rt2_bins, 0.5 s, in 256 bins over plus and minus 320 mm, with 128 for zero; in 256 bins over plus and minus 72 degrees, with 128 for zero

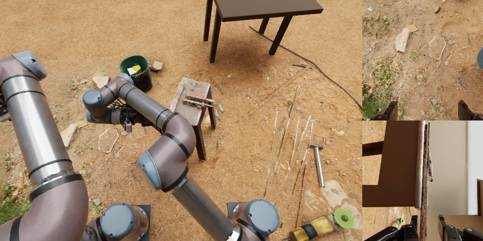R 414 122 16, -5 -99 -10, -7 -10 99, 33. L 329 596 187, 4 2 -100, 8 -100 -2, 88. Camera -83 31 806, 52 -1 -85, -3 -100 -1

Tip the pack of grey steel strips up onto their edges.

0 128 128 128 128 128 128 156 128 128 128 128 128 128 0
